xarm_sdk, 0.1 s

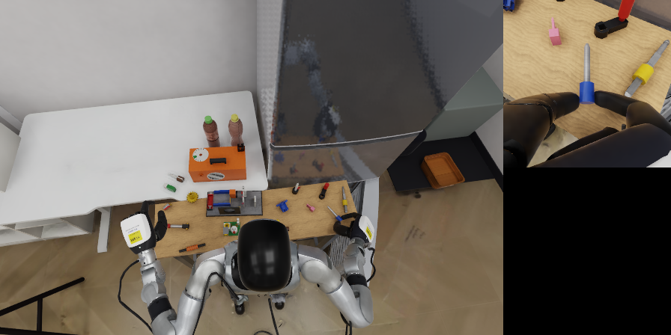R 202 -342 34, 59 42 -69, 59 -81 1, 16, tips -19 105 185, -18 135 192, -18 101 111, -38 101 107, -57 105 101. L 211 353 221, 84 -22 -50, 54 48 69, 31, tips 10 99 190, 12 145 196, 12 102 112, 31 108 109, 50 113 101. Camera -112 24 1120, 46 -1 -89, -3 -100 -1
right.set_servo_cartesian([202.1, -342.0, 33.6, 179.5, -46.2, 36.2])
right.set_gripper_position(130)
right.move_thumb(-18.9, 105.1, 185.3)
right.move_index(-18.0, 134.8, 192.4)
right.move_middle(-18.4, 100.5, 111.1)
right.move_ring(-37.5, 101.2, 107.3)
right.move_little(-56.8, 105.5, 101.3)
left.set_servo_cartesian([210.7, 352.9, 221.2, 126.1, 31.2, 96.2])
left.set_gripper_position(252)
left.move_thumb(9.9, 98.6, 190.5)
left.move_index(11.6, 144.7, 195.5)
left.move_middle(12.3, 102.0, 112.1)
left.move_ring(31.4, 108.0, 109.2)
left.move_little(49.5, 113.1, 101.0)

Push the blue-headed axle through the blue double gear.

right.set_servo_cartesian([197.6, -331.9, 37.4, 178.6, -47.2, 43.3])
right.set_gripper_position(0)
right.move_index(-18.0, 134.7, 192.4)
right.move_ring(-37.6, 101.2, 107.3)
left.set_servo_cartesian([210.7, 353.0, 221.2, 126.1, 31.1, 96.3])
left.set_gripper_position(303)
left.move_thumb(9.9, 98.9, 190.3)
left.move_index(11.6, 144.2, 195.3)
